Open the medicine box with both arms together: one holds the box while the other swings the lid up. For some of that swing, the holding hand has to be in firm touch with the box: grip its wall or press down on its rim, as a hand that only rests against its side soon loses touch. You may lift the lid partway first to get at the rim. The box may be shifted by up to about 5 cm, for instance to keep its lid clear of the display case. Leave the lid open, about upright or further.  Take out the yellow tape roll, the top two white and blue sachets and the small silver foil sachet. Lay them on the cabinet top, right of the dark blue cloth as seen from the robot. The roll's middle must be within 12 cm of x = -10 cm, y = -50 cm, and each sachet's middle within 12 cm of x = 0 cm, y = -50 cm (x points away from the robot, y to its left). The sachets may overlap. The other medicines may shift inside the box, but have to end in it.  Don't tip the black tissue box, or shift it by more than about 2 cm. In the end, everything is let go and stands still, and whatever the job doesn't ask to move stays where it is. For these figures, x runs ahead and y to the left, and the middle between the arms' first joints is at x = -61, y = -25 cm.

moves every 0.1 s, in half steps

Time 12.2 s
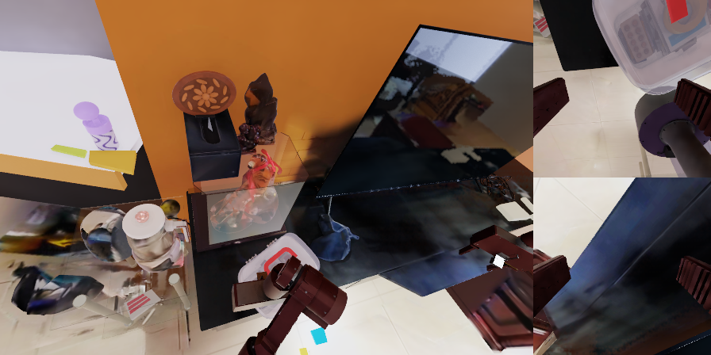C549 R729671320501600503416499555092e807603275 L524668279500600504598499518092e496651215

R476502500499500506460 L505498515506492503460
R450508497497498514460 L512496533509482506460
R427510497496498520460 L520494548517470509463e498486522
R414512494496498524460 L523494561524460511476e497486526
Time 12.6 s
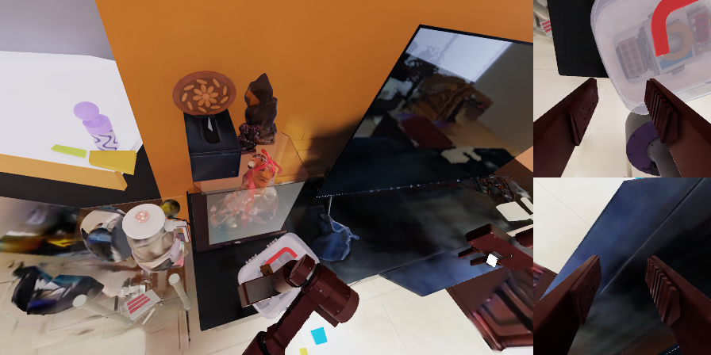C549 R717672321490599503416490554030e804606277 L527667287494599513593501536037e497650218

R391512494495498528468 L518498556524458513492
R375514495494498531483e465532522 L519500550524456513500
R369514494493498535500e464534520 L517500538521464510500
R369514492493498535500 L511502527517474509500e512500514
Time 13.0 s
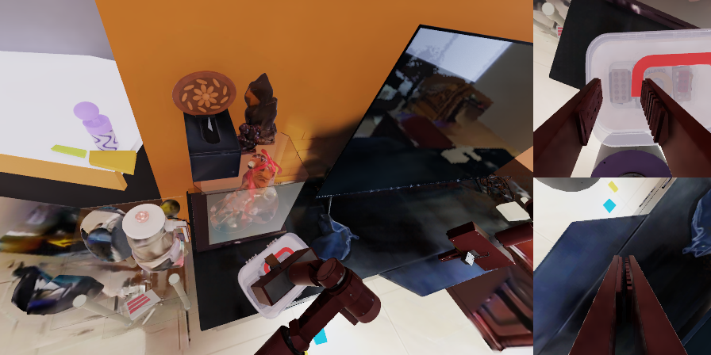C549 R691673321466594500421471554001e797613281 L530667297480595525578500562032e501651222

R367514494495496536500 L505500515509488506500e499494508
R367514492496496534500 L503500505
R367514492494498533500
R367514492493498535500
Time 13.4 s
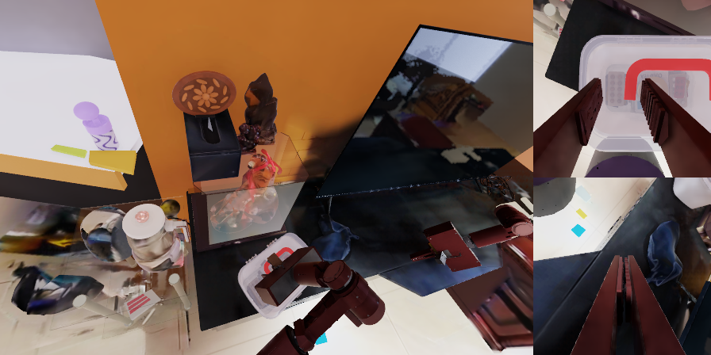C549 R662676320443582497429453553001e786626283 L531667298478594527577500564032e501651223

R369514492493498535500
R369514492493498535500
R367512492493498535500 Le489490502
R368512490493498535500 Le485488503
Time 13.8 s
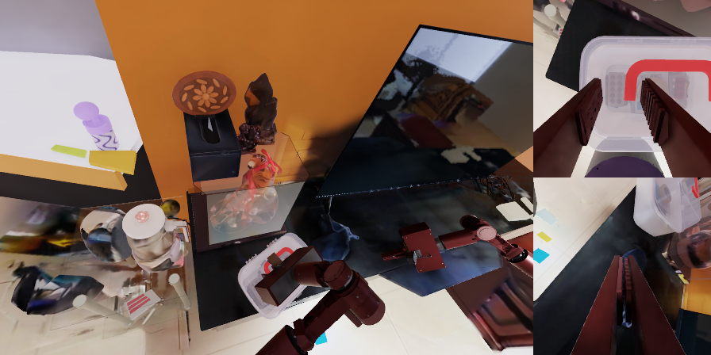C549 R634678320424564494443437553001e771640281 L531667298478594527576500564032e500650223

R367512492493498535500
R367512492494498533500
R368512490494498533500
R368512490493498535500
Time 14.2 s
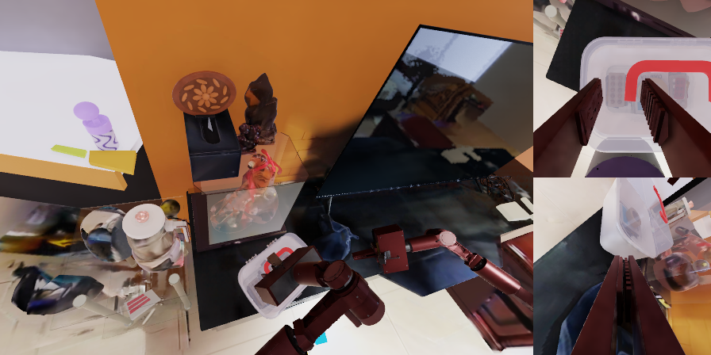C549 R606680320410542490460426554001e750653276 L530667298478594527577500564032e500650223

R386510491492498531500
R404508490491500525500
R424506494494500519500
R436506492495500517500 Le487490502
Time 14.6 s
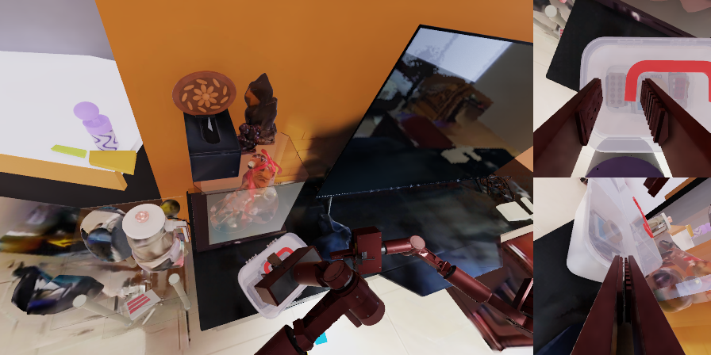C549 R589681319404527489471422555001e732659270 L530667298478594527576500564032e500649223

R465504493496500509500 Le487490502
R489502494
R498504498
R499504496
R499504496
R497504495
R498502498
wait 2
L503510505500504500500
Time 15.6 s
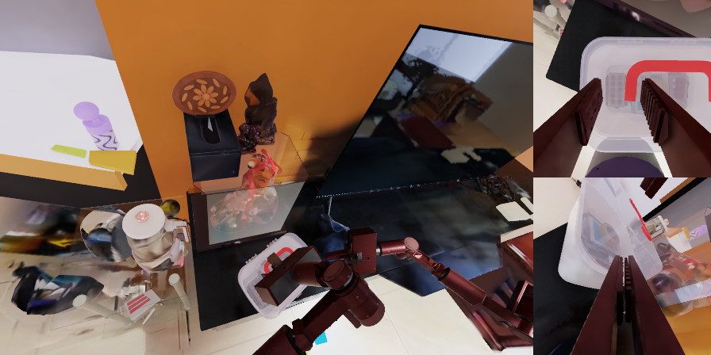C549 R585681319403523488475421556001e728660269 L531667299478594527577499564032e498648223

L506522511500506500500
L506532513500508500500
L506540511498510500500
L503532505
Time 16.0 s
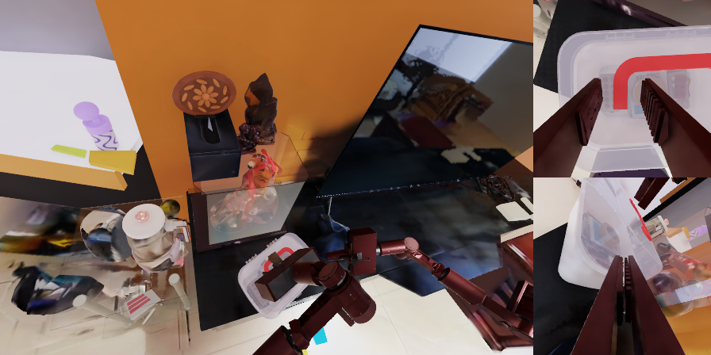C549 R585681319403523488475421556001e728660269 L532674301480594528580499559032e497649221

L500518500
L500508500
hold
hold
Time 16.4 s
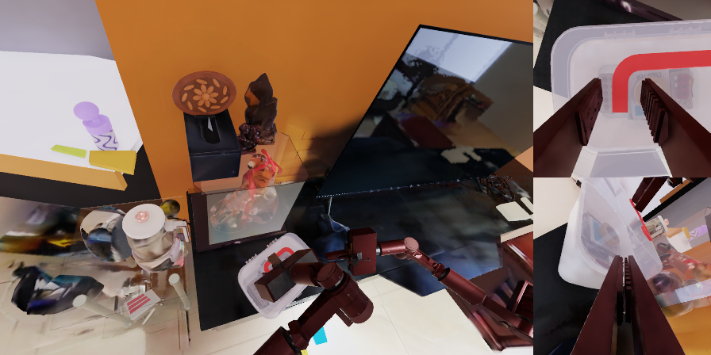C549 R585681319403523488475421556001e728660269 L532675301480594528581499559032e497649220

hold
L500502500
L500504500
hold
L500504500
L498504500
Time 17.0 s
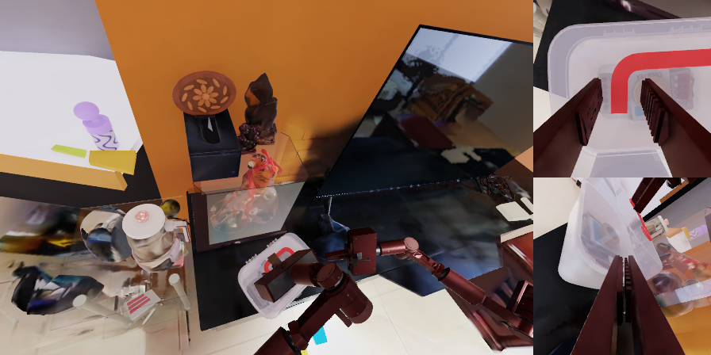C549 R585681319403523488475421556001e728660269 L532676301480594528581499559032e497650219

L500502500
L500504500e513512494
L500506500e514514492
L500500500
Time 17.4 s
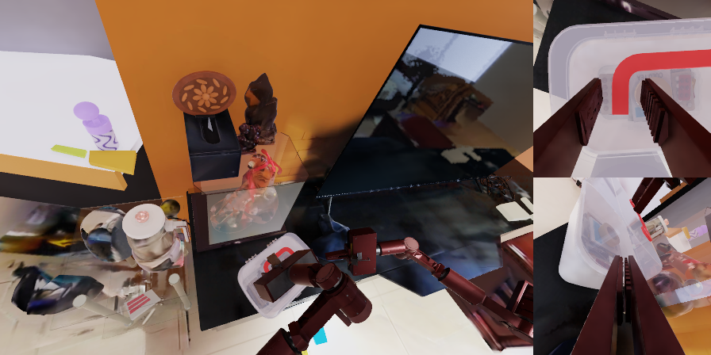C549 R585681319403523488475421556001e728660269 L532676301480594528581499559032e499651219

L500500500
L502500500
L500498498
L500498498
hold
L500500500500500500468
L500500500500500500468
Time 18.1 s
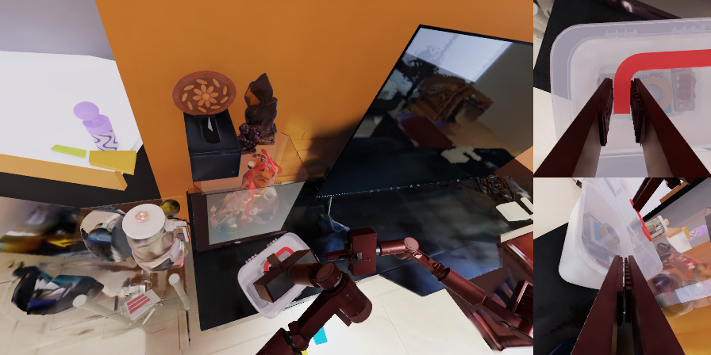C549 R585681319403523488475421556001e728660269 L532676301480594528581500559014e499651219

L500500500500500500487
L500500500500500500487
L500500500500500500487
L501500496
L503500494
L501496492496500497490
L500492490493500493490
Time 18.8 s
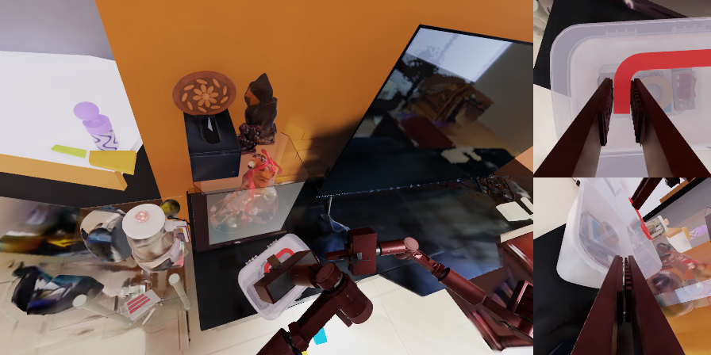C549 R585681319403523488475421556001e728660269 L532676299481595526581500559014e499651220

L496488497484500487490
L493484505477500482490
L489478514475500479490
L484476519474500477490
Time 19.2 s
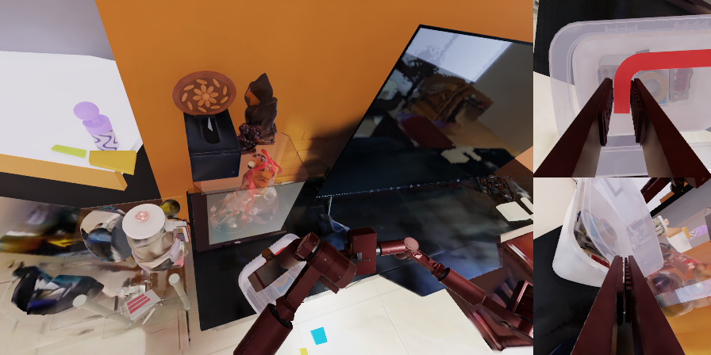C549 R585681319403523488475421556001e728660269 L530673301495599509581498559014e500648227

L486480520474500477490
L486484520475500479490
L491488515484500485490e480462529
L494492511491498492490e475466516
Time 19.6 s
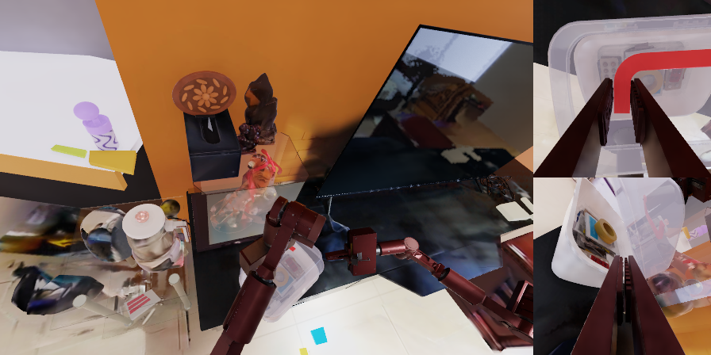C549 R585681319403523488475421556001e728660269 L528670304509599494580496559014e499642235

L495494505
L498498502
hold
hold
R487508502
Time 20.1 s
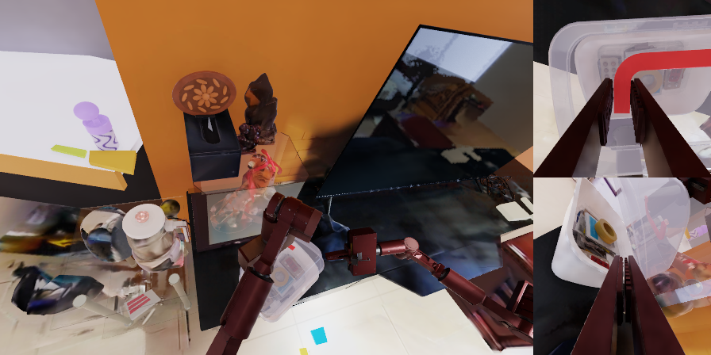C549 R584682319403523488475421556001e726660269 L528670304510599493580496559014e498640236

R475516504
R447518498
R426518494 Le480484498
R438508493 Le476480498
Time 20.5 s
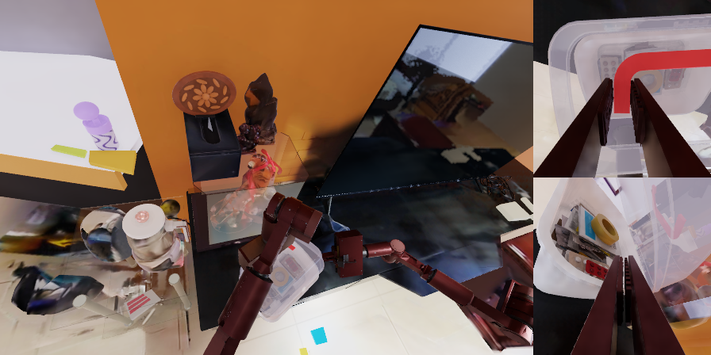C549 R573686318403522488475422557001e716658268 L528670304510599493580496560014e496639235

R458504494
R477494502
R491486504
R497490504 L500500500500502500519e482484499
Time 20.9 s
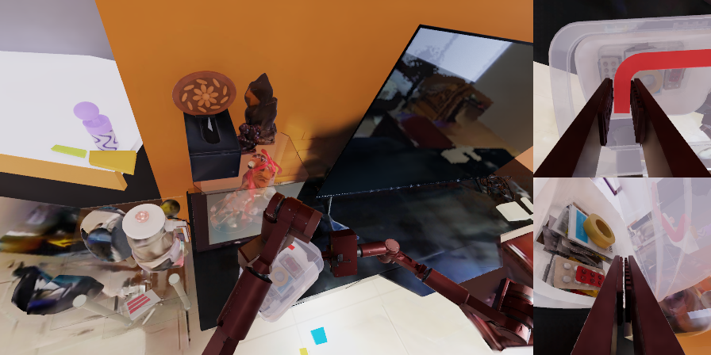C549 R569686318403523488475422557001e712657269 L528670304510599493580497560019e495638235

L502500500500500498519e484486499
L500500500500500500507
hold
hold
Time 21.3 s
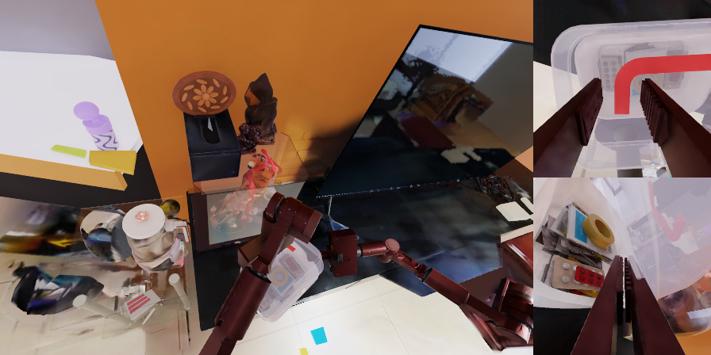C549 R569685318403523488475422557001e712656269 L528670304510599493580497560032e494637235

hold
L500484500
L500470500
L477472471516496491500
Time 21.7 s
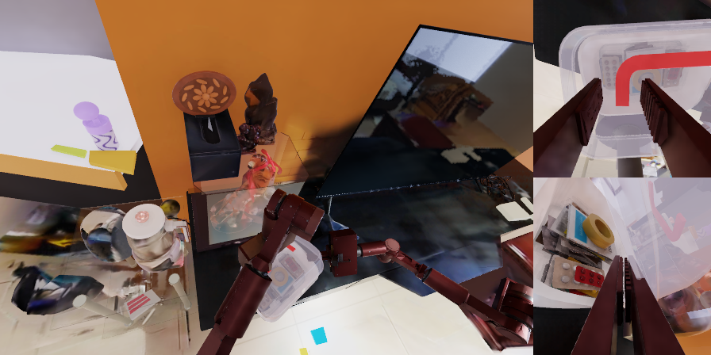C549 R569685318403523488475422557001e712656269 L527666304511599496580494560032e492636231

L454476443534492480500
L433488421543488475500e419528298
L426500407548488472500e435522246
L441524402550486471500
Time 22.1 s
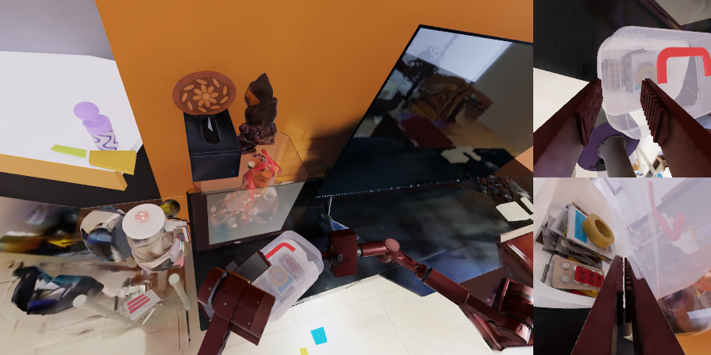C549 R569685318403523488475422557001e712656269 L514662288529590532570457557032e482643190

L465544404551484469500
R498494502 L507576416544486472500
R498490502 L542602428538484472500
R497486506502502498500 L553598447531486473500
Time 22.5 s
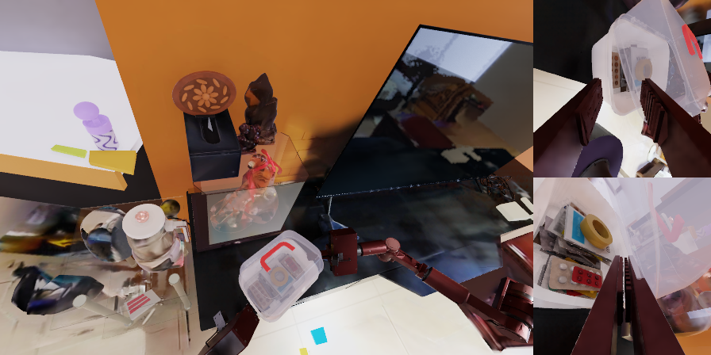C549 R569684319403523489475422557001e712656269 L516678273541566563554427542032e505651142

R495484505504502499500 L550588460527488476500
R497486504 L536556490515494486500
R497490504502502500500 L524530513501498494500
R498496502 L512508514
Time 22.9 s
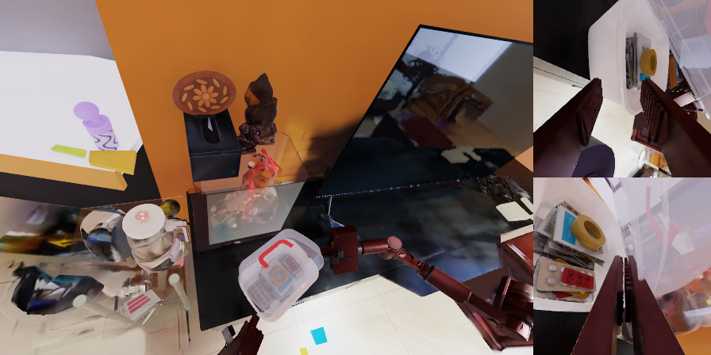C549 R568681320403523490475420555001e712656270 L522688271543557571546419537032e523655133

L503502505
hold
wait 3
L507504507500500498494
L510510514500500498494
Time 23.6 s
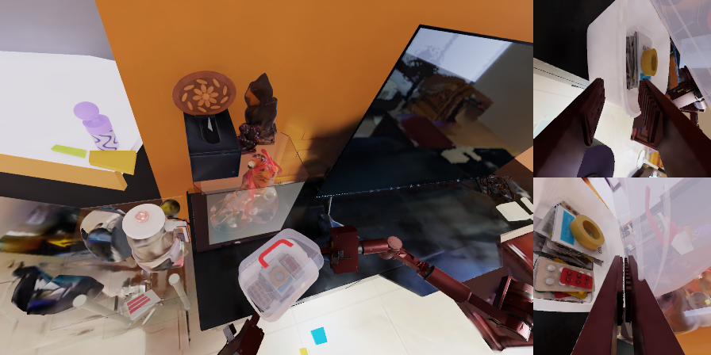C549 R568681320403523491475420555001e712656270 L523689272543556570546419537028e523656135

L514518525
L520524532
L518520526
L511514518
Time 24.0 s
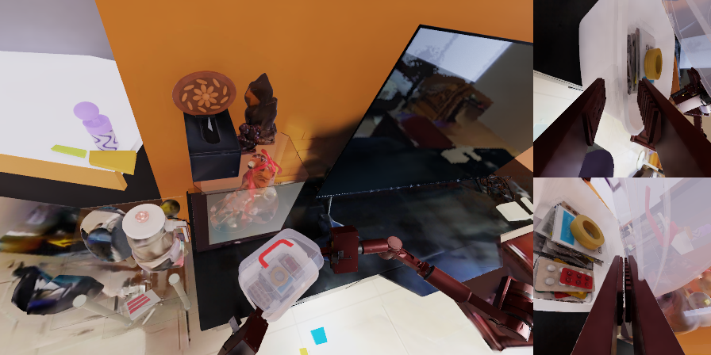C549 R568681320403523491475420555001e712656270 L526693278543556570546419537027e524659139

L506506509500500500480
L502500502500500500480
hold
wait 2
R500494502502500498500
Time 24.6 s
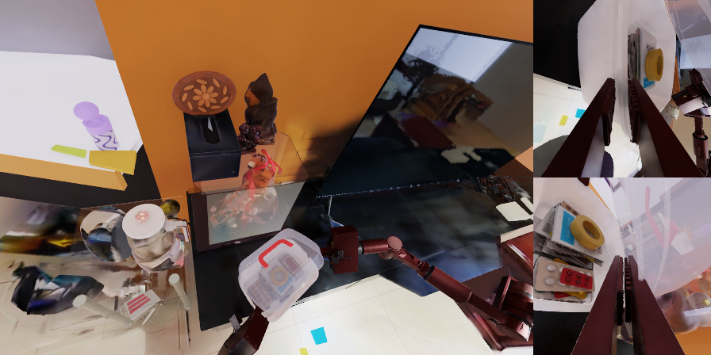C549 R568681320403524491475420555001e712656270 L526694278543556570546419537010e524659140

R497490504
R493480507504504499500 L500500498
R490472510507506497500
R485466516509506498500 L500500498
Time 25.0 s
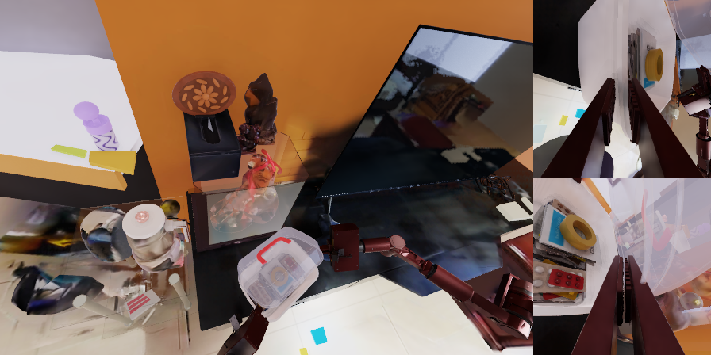C549 R566676321403526494476419553001e713655272 L526694278543556570546419537010e524659140

R482462519511508496500 L502500498
R475460526511508496500
R469458533513508496505 L500502498
R467460537513508494505
